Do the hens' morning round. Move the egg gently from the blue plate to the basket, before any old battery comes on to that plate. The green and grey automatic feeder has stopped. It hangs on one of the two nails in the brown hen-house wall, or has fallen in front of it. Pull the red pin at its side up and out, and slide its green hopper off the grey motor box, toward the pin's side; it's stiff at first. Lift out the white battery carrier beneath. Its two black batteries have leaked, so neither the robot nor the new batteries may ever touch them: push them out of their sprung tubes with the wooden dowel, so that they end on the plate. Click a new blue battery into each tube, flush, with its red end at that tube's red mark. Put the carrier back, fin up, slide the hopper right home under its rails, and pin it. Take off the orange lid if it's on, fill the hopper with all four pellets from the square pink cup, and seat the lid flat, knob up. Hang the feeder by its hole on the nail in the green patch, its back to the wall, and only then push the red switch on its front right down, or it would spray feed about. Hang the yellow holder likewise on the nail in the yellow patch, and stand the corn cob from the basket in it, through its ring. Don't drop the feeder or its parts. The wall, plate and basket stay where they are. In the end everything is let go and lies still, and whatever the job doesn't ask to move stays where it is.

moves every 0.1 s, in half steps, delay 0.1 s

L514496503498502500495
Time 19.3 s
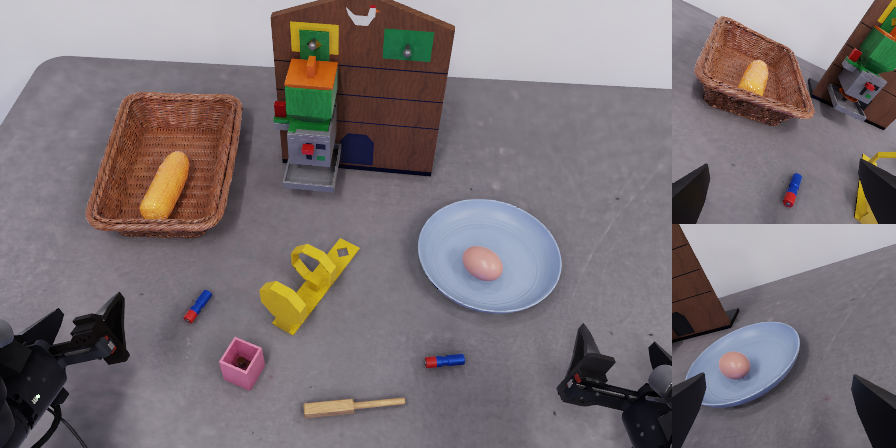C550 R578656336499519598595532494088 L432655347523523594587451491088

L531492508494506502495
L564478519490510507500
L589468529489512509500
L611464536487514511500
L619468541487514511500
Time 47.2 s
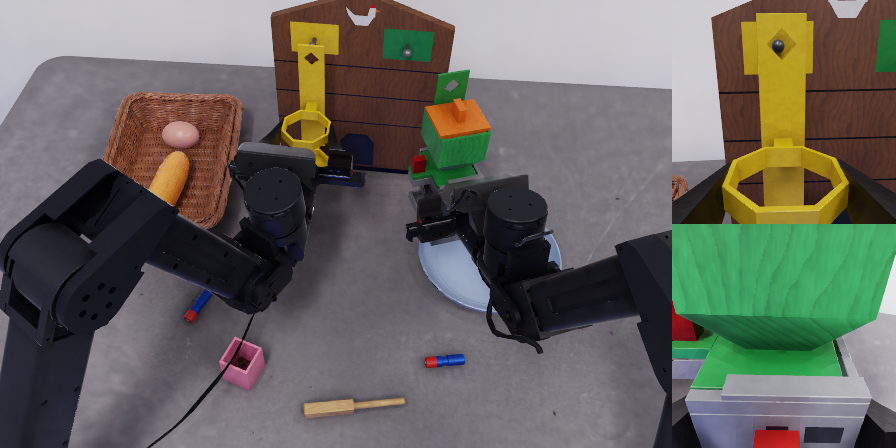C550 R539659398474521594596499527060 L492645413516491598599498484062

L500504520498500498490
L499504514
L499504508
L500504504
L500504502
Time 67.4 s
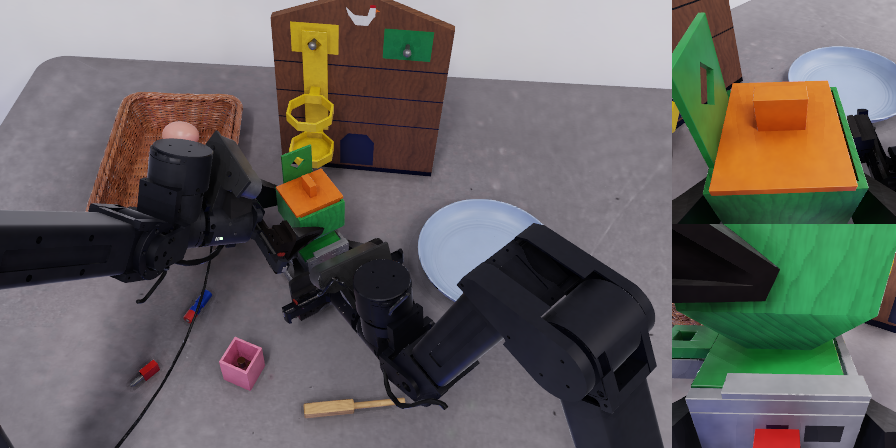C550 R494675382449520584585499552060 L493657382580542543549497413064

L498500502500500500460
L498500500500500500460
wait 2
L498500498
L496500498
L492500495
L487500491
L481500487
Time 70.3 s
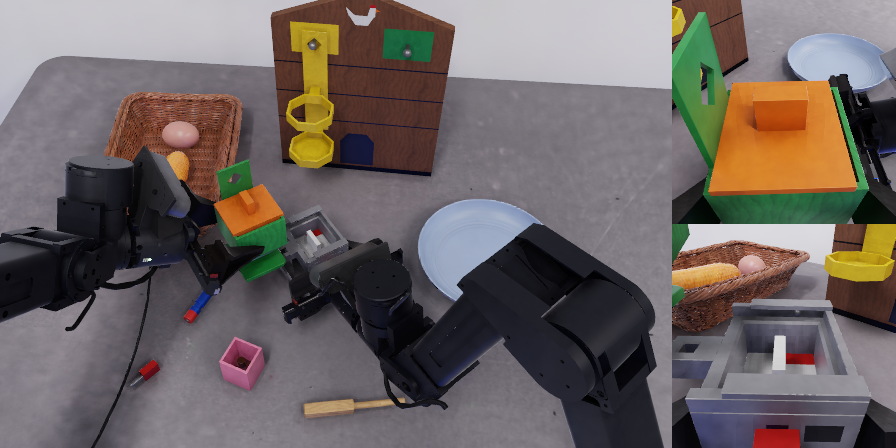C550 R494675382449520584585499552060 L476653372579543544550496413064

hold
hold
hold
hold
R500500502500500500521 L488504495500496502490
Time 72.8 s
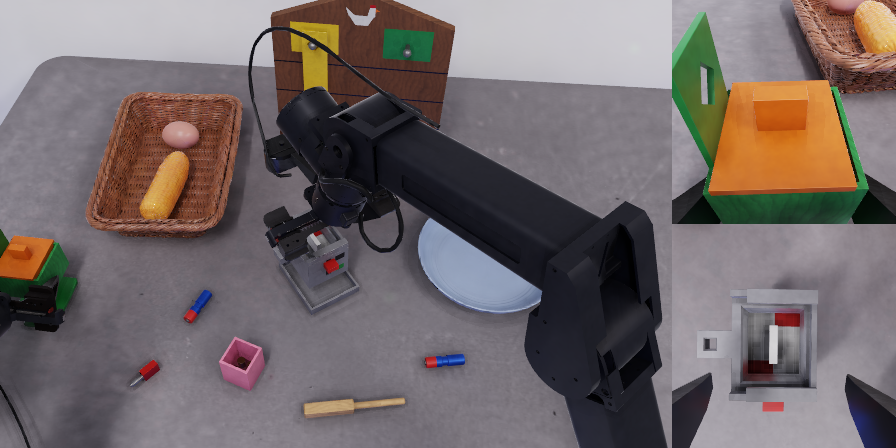C550 R499660376484594531585498552080 L401678373514543589599497486064

R488490505503500508500 L498506498
R488488505503500508500 L496504498
R488488507503500508500 L496504496
R490490505 L498504496
R494492504 L498504498
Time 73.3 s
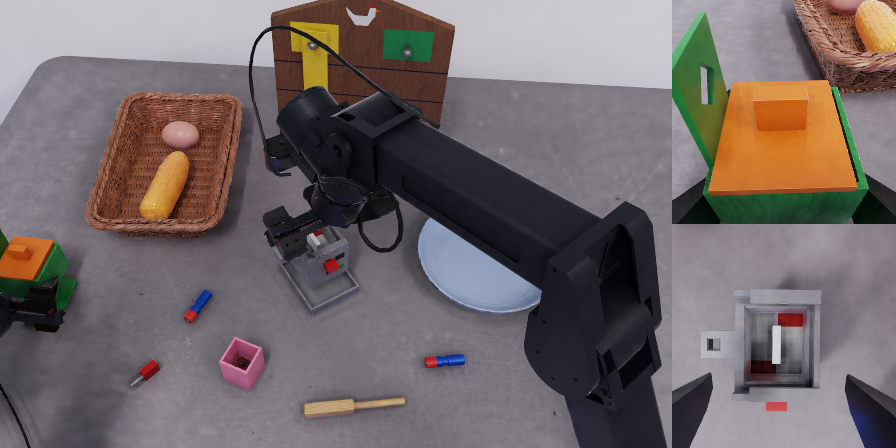C550 R498659377482593531586499552080 L401678372514544589599497486064

R496494502
R498496500
hold
hold
hold
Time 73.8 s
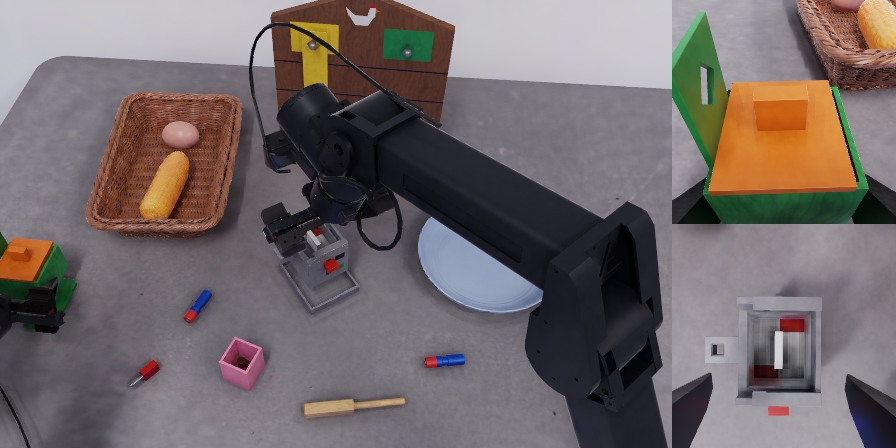C550 R497659377481593532586500552080 L401678372513544589599497487064

hold
hold
R500500500500500500460 L500500500500500500519
R500500500500500500460 L500500500500500500519
R494518506500498500460 L499494490500500500516
R491536513500498500475 L500492478
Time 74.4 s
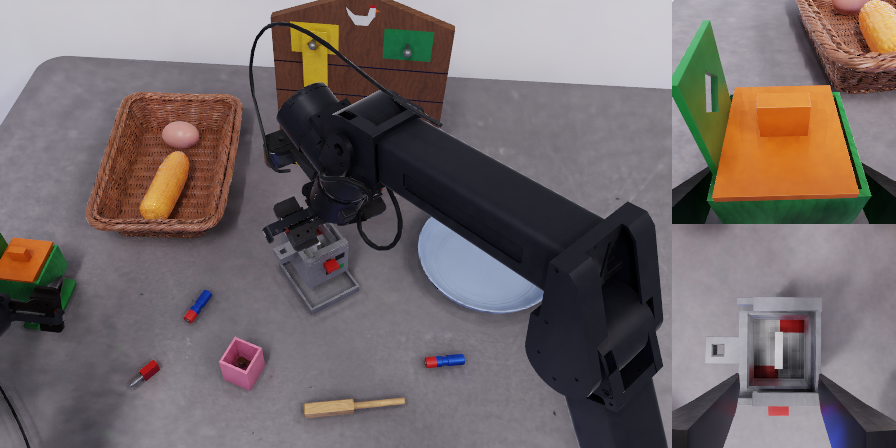C550 R497659377480592533586500552036 L400677372513543589599498487081

R487556519500498498488 L498480452
R488570521 L499468432
R491556517 L530448423492514497500
R495538512 L560434421488524497500
R499520508 L590428421482534495500
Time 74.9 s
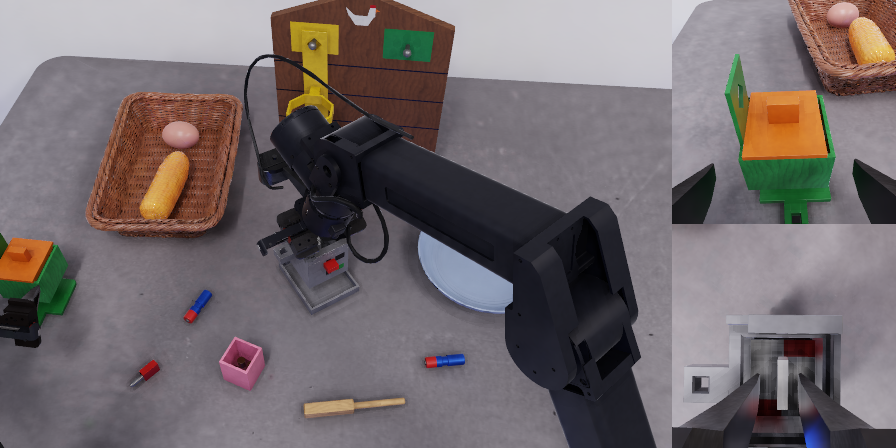C550 R494670381480592532585500552024 L402663359515542589599501483081

R500512504 L604430424477538494500
R502510502 L618438423475546494500
R502510500 L624442422474550498500
R502510500 L637458423474558502500
R502510500 L641472425474564506500
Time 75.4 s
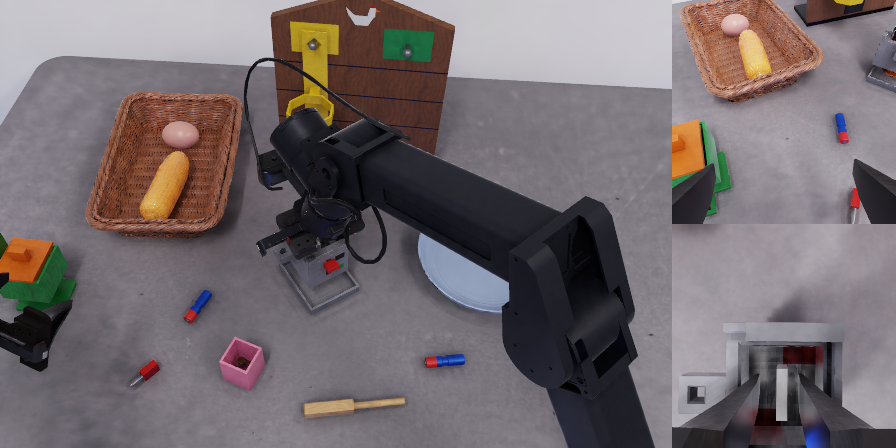C550 R494670381480592533585500552024 L428645344543555571586498449081

R502508500 L639502433473566514500
R500504500 L636518441475564518500
L627542458479556520500
L622554475486550521500
L613572487491544519500
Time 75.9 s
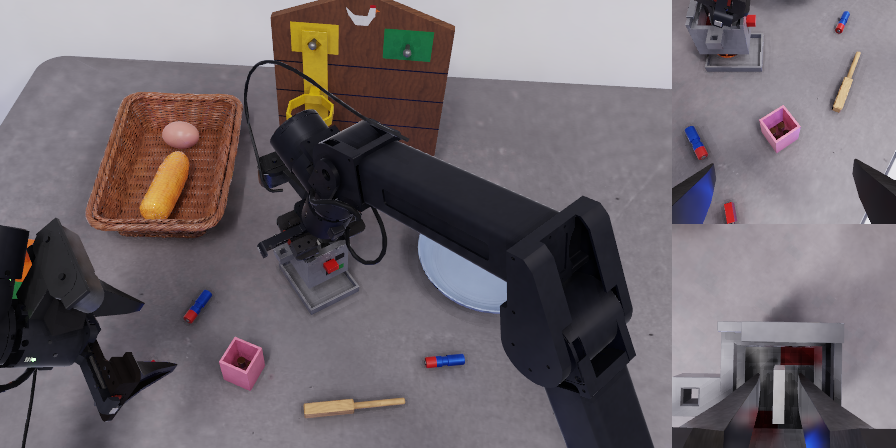C550 R494671381481593532585500552024 L462651331563572528545495411081

L608580494495540516500
L598584498499534514500
L592582501503530512500
L574568502503524508500
L560554503502520506500
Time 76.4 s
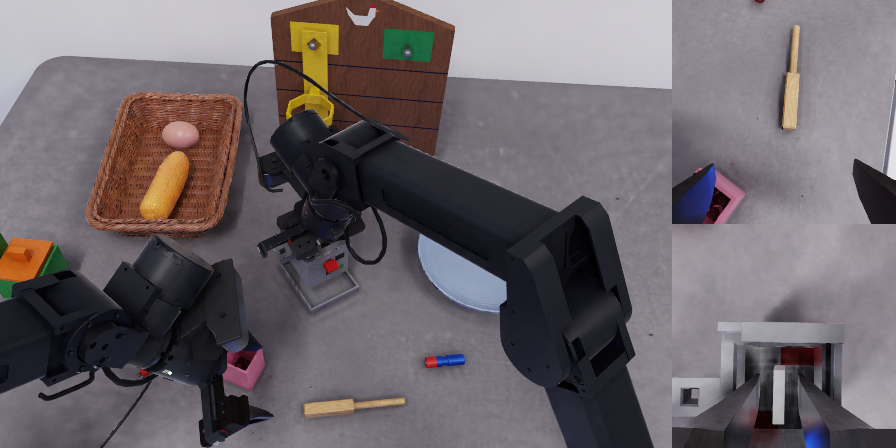C550 R494671381481593532585500552024 L485672329558581507518496402081

L540534501502514504500
L526520502504510502500
L512508501
L504504500
hold
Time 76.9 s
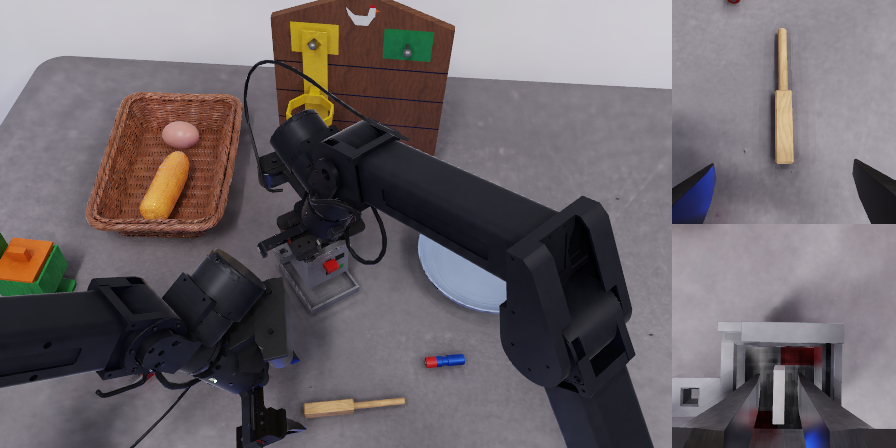C550 R494671381481593532585500552024 L491677330558582505512497401081

hold
hold
hold
hold
hold
R500500500500500500477 L510516499498500502460
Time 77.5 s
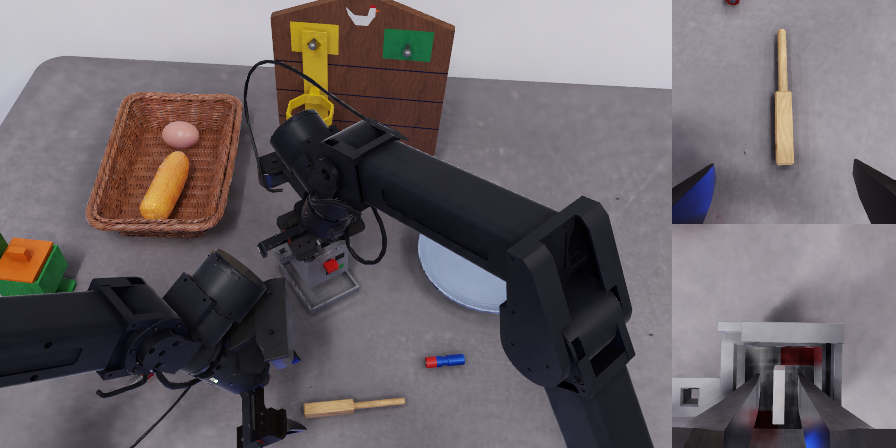C550 R494671381481593532585500552024 L491677329557582505512497401081

R500500500498500500477 L522532500498500500460
R502500500500500500490 L532544504500498500469
L539550507502498498488
R502494500 L533538508
R500500500 L500500500500500500500
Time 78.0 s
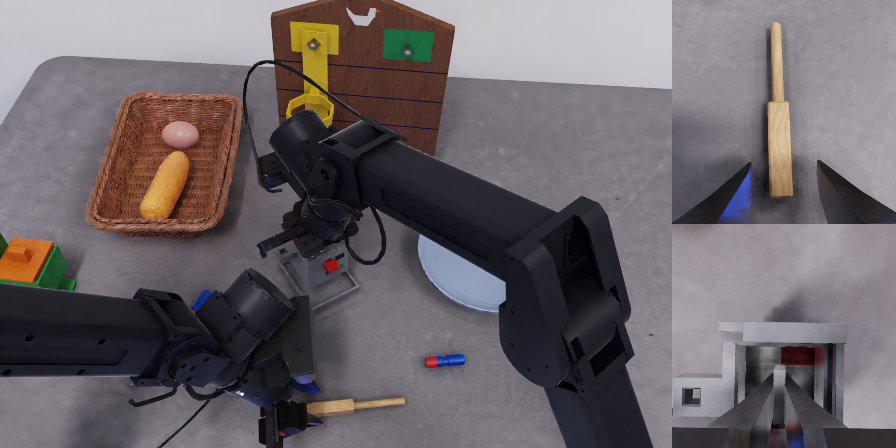C550 R494671381481593532585500552006 L497687329556583503510497401037

L500500500
L502506498
L502510500
hold
hold
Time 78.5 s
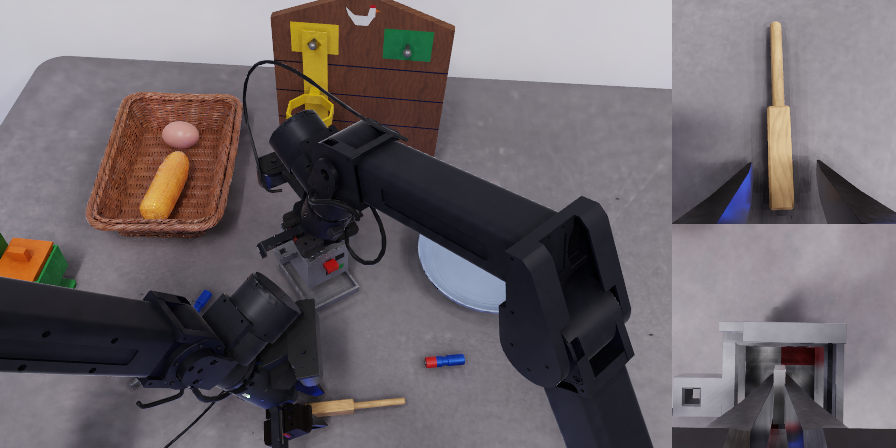C550 R494671381481593532585500552006 L497687329556583503510497401037

hold
R500494500 L506504502500498498500
R502488500 L510508503500496496500
R502470500 L508506503
R502454502 L504502504
R502442502
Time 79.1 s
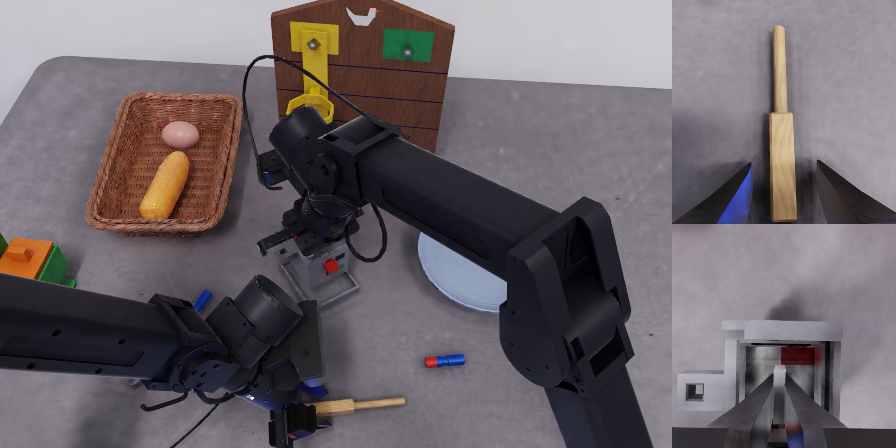C550 R494667381481593532585500552006 L499688330557582504511497401037

R502442500
R514428495498494500496
R525414490496488498496
R570426475488466497496
R609446461482444497496
